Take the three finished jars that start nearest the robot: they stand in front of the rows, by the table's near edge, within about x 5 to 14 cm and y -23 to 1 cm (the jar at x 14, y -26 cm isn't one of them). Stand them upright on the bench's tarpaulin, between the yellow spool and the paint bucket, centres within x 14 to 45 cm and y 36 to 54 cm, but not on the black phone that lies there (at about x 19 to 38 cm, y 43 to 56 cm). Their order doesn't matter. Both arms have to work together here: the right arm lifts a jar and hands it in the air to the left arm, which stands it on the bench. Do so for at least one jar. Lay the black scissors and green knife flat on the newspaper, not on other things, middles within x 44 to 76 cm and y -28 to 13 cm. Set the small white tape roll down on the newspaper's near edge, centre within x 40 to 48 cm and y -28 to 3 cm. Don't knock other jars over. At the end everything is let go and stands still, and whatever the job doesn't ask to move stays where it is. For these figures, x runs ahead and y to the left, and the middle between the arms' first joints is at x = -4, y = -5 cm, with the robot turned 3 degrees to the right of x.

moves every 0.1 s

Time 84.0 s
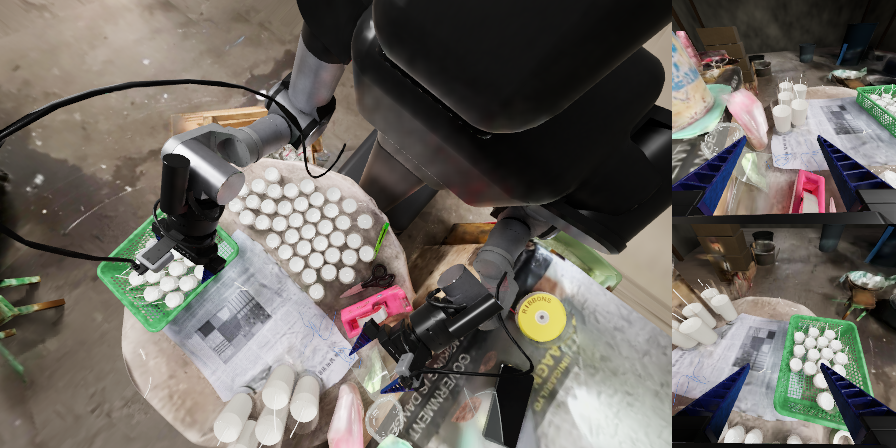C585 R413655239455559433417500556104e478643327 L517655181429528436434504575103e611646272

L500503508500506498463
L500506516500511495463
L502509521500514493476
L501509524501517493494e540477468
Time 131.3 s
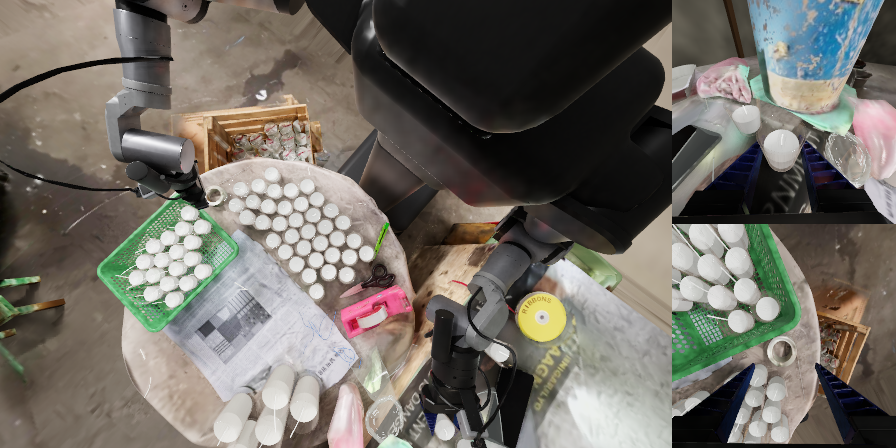C585 R402692294477597492463499593089e436588349 L563661144497525403400499503059e611646259

R498498495 L501504501501500499525
R498498495 L501505502501500499506
R498498495 L501504501
R498498495 L501504502
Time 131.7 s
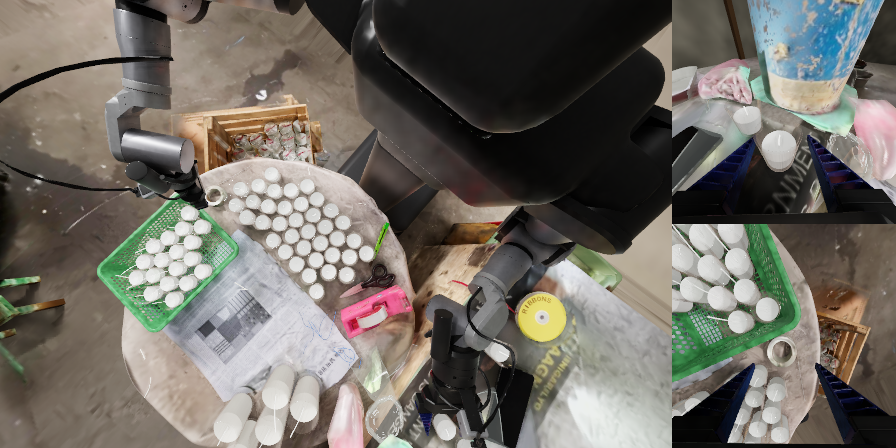C585 R402692294476597492463499593089e436588349 L563661144497524403400500503074e611646258

R499498495 L500505502
R499497495 L501501512
R499497495 L501497523
R499498495e501503502 L501493526
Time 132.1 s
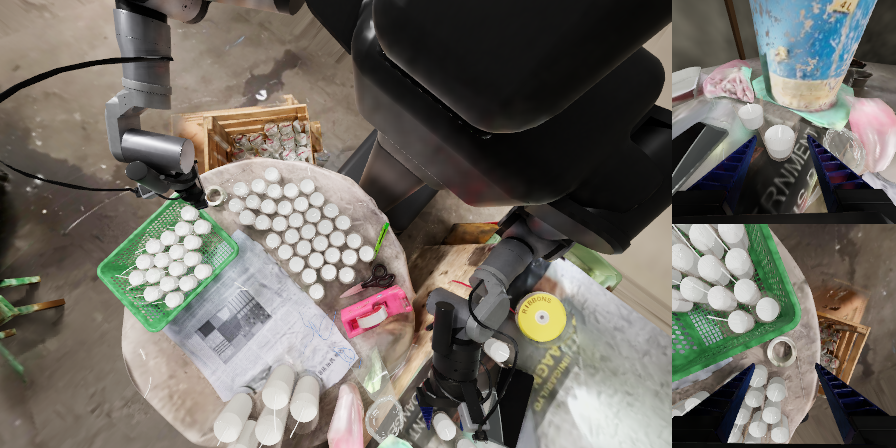C585 R402692294476597492463499593089e436588349 L563659149497524403400500503074e612646261

R498498495e501503502 L501491523
R499498495 L501491518e512495503
R499497495 L501494515e512495499
R499497495 L500498509
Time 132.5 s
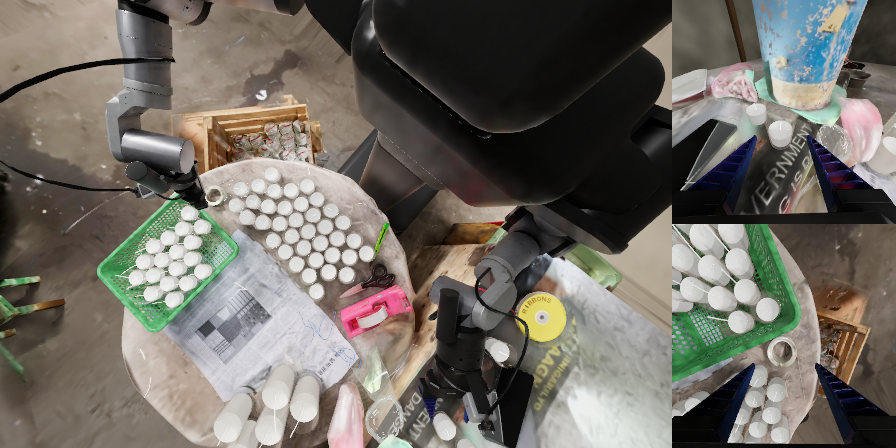C585 R402692294476597492463499593089e436589350 L563654156497525403400500503074e616645263

R499497495 L500499506
R498497495 L501497506
R498497495 L501497506
R499498495 L501498505e506497496
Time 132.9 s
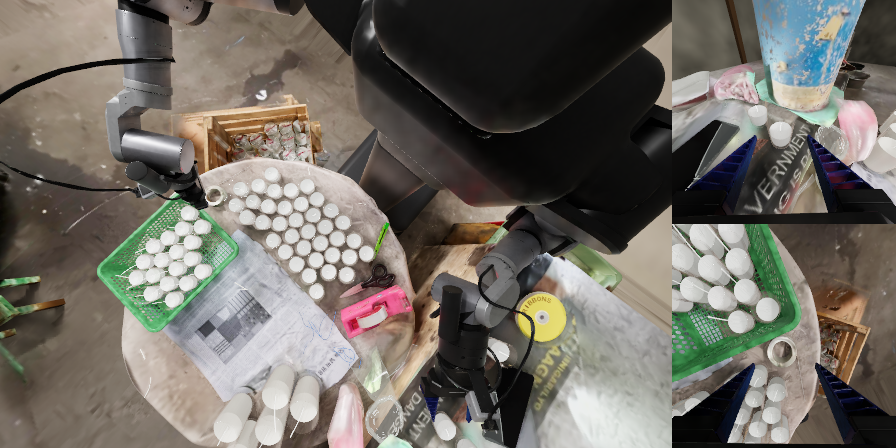C585 R402692294476597492463499593089e436589350 L563652157497524403400500503074e616645264

R499498495 L500498505e507497495
R499497495 L500498505
R499498495 L499498505
R499498495 L500501503
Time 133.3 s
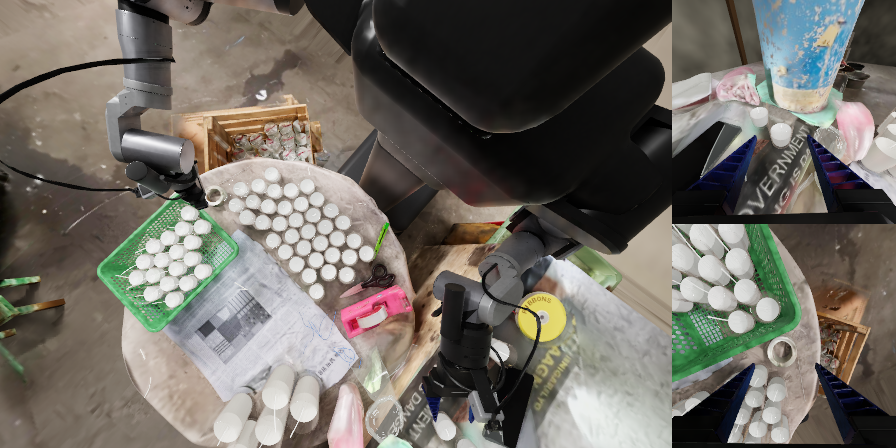C585 R402692294476597492463499593089e436589350 L563649159497524403400500503074e617644263

R498497495 L500504502
R498497495 L500504502
R499498495 L500504502
R499498495 L500505502
R499498495 L500505502
R499498495 L501505501
R499498495 L501505501
R499498495 L501505501
R499498496 L501505501
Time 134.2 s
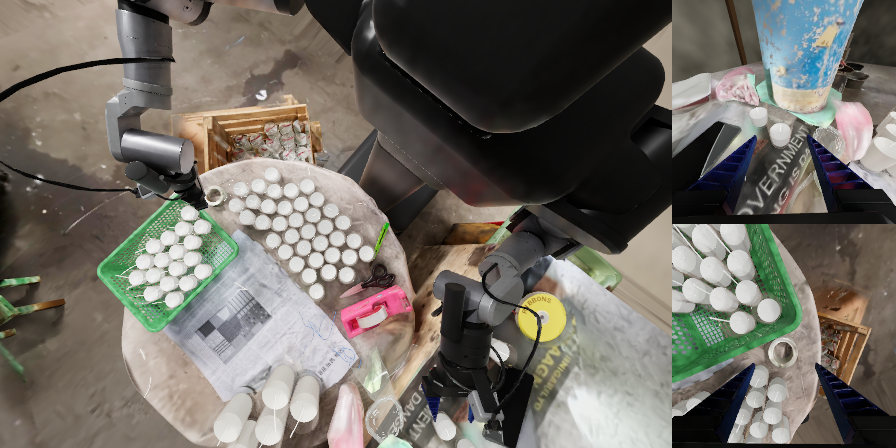C585 R402692293476597491463499593089e436589350 L563649159497524403400500503074e617644263

R499498497 L501505501
R499498498 L501504501
L501502501
hold
